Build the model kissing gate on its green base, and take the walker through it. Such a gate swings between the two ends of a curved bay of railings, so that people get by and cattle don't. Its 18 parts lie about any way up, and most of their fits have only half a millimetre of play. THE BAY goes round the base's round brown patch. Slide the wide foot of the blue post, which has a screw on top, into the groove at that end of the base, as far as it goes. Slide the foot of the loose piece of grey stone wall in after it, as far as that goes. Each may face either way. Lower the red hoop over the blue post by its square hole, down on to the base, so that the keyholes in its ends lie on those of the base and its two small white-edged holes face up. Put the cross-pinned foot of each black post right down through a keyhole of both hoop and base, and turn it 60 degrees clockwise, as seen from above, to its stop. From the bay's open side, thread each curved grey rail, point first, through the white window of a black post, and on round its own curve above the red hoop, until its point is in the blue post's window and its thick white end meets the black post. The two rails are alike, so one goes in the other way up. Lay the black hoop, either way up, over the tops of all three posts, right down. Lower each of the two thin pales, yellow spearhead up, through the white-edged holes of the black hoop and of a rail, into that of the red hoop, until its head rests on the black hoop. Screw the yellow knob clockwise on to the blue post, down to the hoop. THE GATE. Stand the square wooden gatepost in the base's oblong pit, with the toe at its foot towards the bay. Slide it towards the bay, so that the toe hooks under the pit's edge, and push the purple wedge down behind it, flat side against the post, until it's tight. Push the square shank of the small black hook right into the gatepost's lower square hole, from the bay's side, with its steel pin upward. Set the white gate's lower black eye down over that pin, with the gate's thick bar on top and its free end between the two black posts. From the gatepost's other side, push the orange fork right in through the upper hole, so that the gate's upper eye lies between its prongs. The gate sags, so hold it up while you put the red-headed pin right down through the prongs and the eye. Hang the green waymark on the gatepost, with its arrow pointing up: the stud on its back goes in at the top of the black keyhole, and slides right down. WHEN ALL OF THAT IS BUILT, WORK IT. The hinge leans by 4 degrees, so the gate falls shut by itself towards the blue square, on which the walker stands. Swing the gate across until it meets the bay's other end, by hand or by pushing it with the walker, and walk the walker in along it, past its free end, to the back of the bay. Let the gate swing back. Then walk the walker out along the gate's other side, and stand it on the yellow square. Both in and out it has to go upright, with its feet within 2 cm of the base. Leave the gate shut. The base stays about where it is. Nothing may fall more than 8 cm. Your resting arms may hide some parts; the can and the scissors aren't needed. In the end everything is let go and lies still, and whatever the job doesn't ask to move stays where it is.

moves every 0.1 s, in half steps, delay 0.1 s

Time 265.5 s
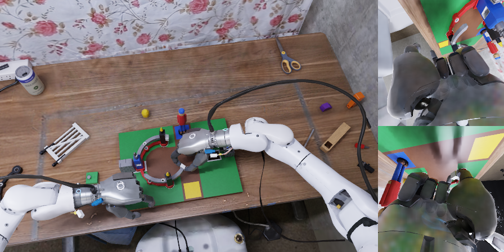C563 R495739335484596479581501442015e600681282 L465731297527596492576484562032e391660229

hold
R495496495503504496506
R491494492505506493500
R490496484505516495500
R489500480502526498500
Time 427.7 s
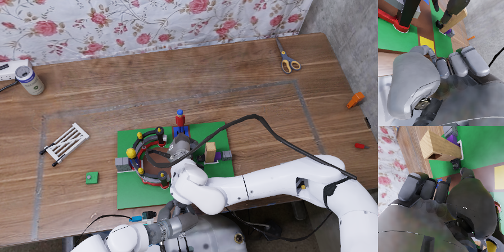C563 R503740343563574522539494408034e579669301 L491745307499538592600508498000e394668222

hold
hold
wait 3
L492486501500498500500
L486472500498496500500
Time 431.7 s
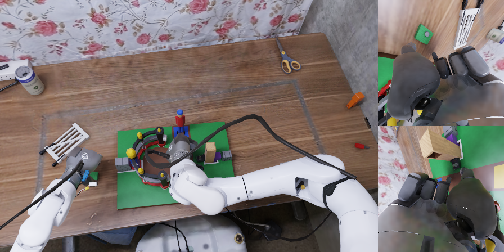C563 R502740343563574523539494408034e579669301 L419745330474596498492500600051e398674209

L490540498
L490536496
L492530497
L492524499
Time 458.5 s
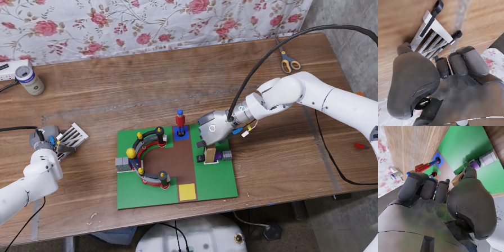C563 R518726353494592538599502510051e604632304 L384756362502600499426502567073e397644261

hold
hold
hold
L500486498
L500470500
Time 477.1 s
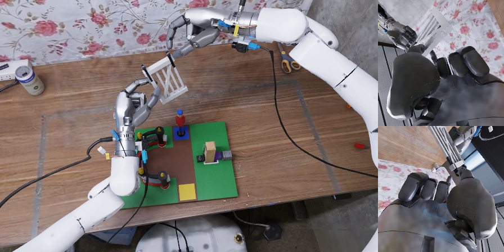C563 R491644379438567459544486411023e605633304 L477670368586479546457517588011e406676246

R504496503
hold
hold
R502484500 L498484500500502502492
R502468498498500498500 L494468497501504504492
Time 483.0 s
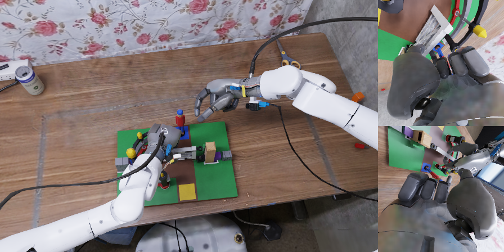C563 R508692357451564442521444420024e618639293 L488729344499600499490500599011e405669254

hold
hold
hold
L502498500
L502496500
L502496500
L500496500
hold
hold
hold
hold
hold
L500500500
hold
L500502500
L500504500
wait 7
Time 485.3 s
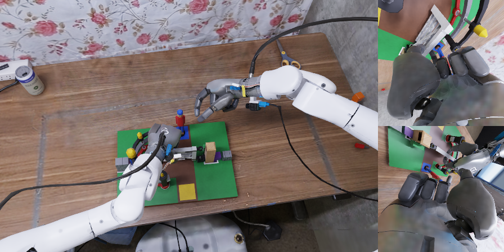C563 R508692357451564442521444420024e618639293 L489729344499600499490501600011e406669255

R512494504501498496500
R523488508503496492500
R557494522513492482500
R586504529519490473500
R609516537522488467500
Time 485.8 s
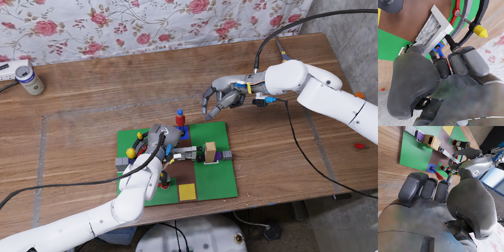C563 R516692359460572443520446418024e619637292 L488729344499600499490501600011e406669255

R621524539524484464500
R626530537524486464506
R626530537524486466506
R624534535522484465506
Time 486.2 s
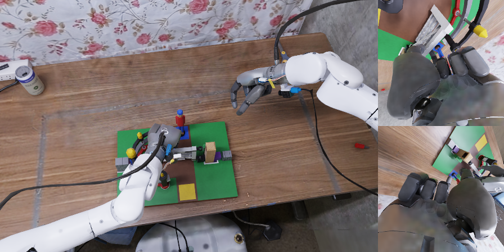C563 R541698367487588455517457411027e623633289 L488729344499600499490501600011e406669255

R626536535522486465500
R624536535522486465500e516508476
R624536535522486467500e516512476
R622536535522486467505
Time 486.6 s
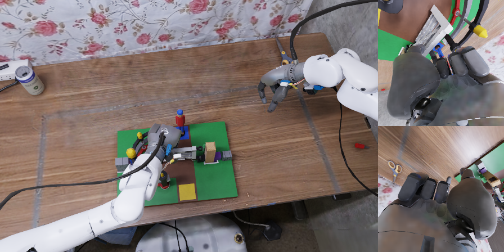C563 R566705374516594471518469407031e626633284 L488729344499600499490501599011e406669255

R626536535524488467505
R624538533522486467505
R625544529520486467500
R623544531522486467500
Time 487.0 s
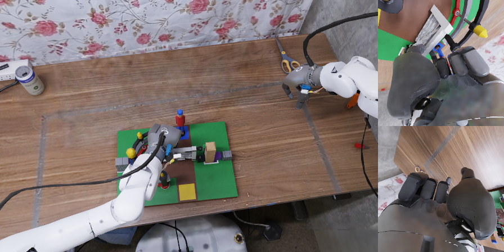C563 R592712382541591491522481404036e629634280 L488729344499600499490501599011e406669255

R627544529522488465500
R625546527520488465500
R625548527520486467500
R623548527520486467500
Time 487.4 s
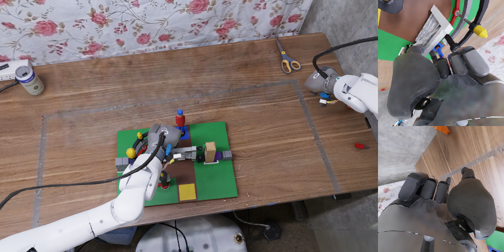C563 R614719389560579509527490404036e631635277 L488729344499600499490501599011e406669255

R626548525520488467500
R608544522517490472500
R594542520514492476500e491538503
R572534518509494481500e491538505
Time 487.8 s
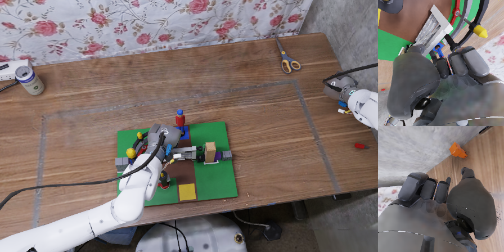C563 R641728396575559529537498407037e631640275 L488729344499600499490501599011e406669255

R559528514509496485500
R538514515508498491500
R525512508
R509506506
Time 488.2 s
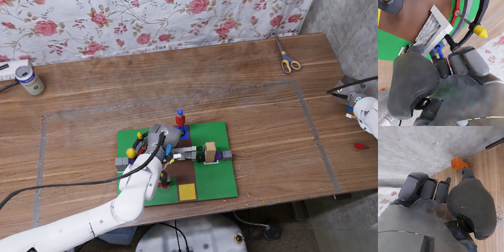C563 R651733399579550534539500408037e629645276 L488729344499600499490501599011e406669255

R504504503
hold
hold
hold
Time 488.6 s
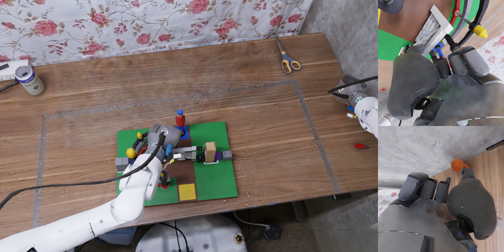C563 R652733400580550534539500408037e628646277 L488729344499600499490501599011e406669255

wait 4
R508508501
R515516505502502498500
R527520507
R531522509
R533518510
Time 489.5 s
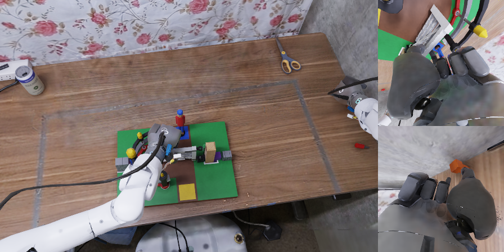C563 R655737401580550534539501408037e626648279 L488729344499600499490501599011e406669255

R529514509
R521508508
R517504507
R512500504
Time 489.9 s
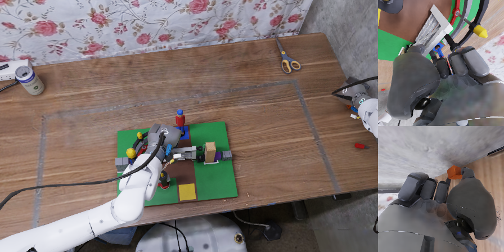C563 R660740402580549534539500408037e623651282 L488729344499600499490501599011e406669255

R504498503
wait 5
R502498500
R504496501
R504498501500500500461
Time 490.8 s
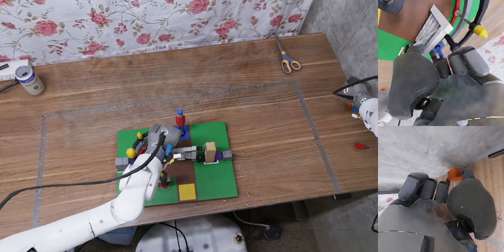C563 R661740403580549534538500408037e622652283 L488729344499600499490501599011e406669255

R502498500500500500461
R500500500500500500479
R500500500500500500479
R500500500500500500479
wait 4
R500484500
R500468500
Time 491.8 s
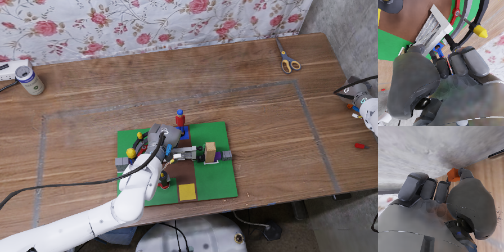C563 R661739403580549534539500408024e623651283 L488729344499600499490501599011e406669255

R498456500500500502490
R492452499499500504490
R458454485497502518490
R428458472495506532490
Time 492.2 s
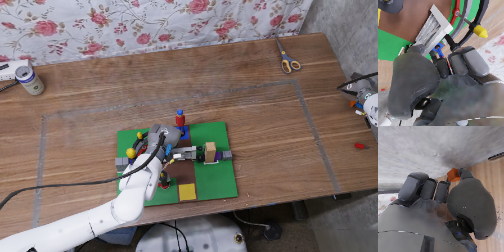C563 R659733401579553532538499408024e627646280 L488729344499600499490501599011e406669255

R410466467494504536490
R407474464492504535490
R420482466493504529490
R432484472496502524490
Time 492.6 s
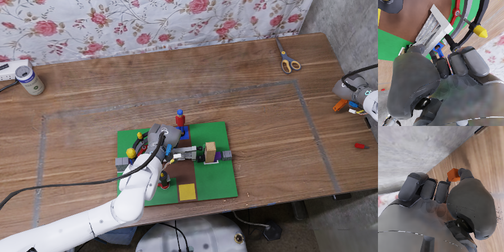C563 R642728394564572525534503406024e632640273 L488729344499600499490501599011e406669255

R432488468494502525490
R427492463493504527490
R406490456492506535490
R382488444490508545490
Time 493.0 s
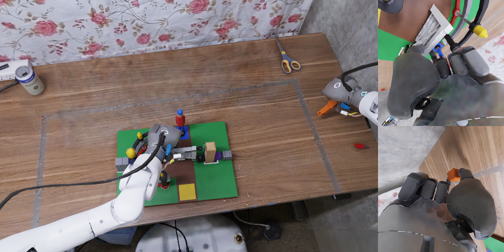C563 R627726387550584520530504405024e634640267 L488729344499600499490501599011e406669255

R361488434487506551490
R357488431487506553490
R367492435488506547490
R373500434488508545490
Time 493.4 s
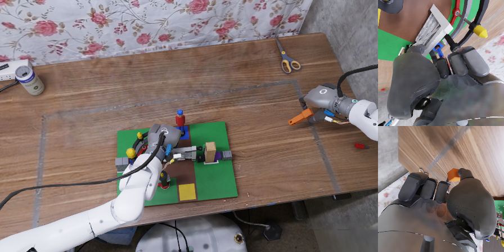C563 R600724375518598510523506403024e636643259 L488729344499600499490501599011e406669255

R369500435488506547490
R371502434486506546490e497574455
R371502438486506546490e491602448
R368498441490508549490
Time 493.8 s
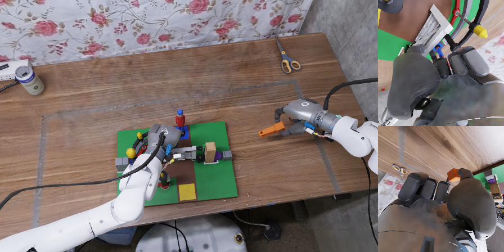C563 R574725362485599500516503401024e636651252 L488729344499600499490501599011e406669255

R382496452491506543490
R394506454490504537490
R415514463493504529490e476560476
R428514470494504523490e475554480
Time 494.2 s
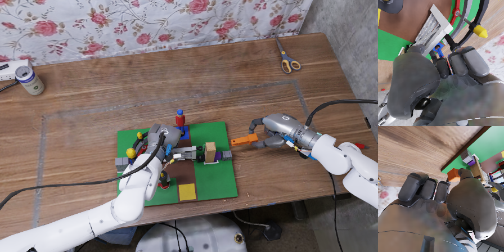C563 R551725352458591495511500401024e633665245 L488729344499600499490501599011e406669255

R454512484496502513490
R471510493
R486504500
R494502499
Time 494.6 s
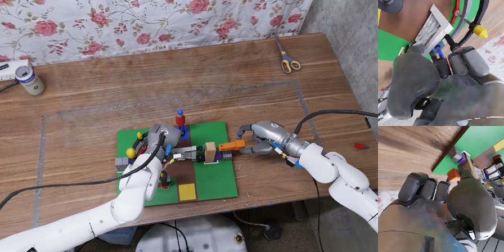C563 R543728349451587494510498401024e630671243 L488729344499600499490501599011e406669255

hold
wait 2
R498498500502502500490
R494496499504504501490
R493498495504506499490
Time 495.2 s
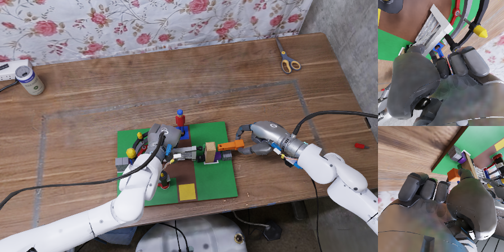C563 R542728349450587494510499400024e629672243 L488729344499600499490501599011e406669255

R492496497507508497490
R492496497506506499490
R492496497504504499490
hold
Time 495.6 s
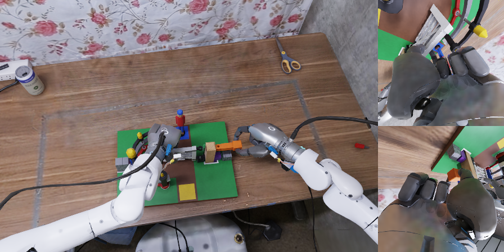C563 R540728349451587500505503400024e629673240 L488729344499600499490501599011e406669255

hold
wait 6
R498500500
R496500501498500498490
R490500500
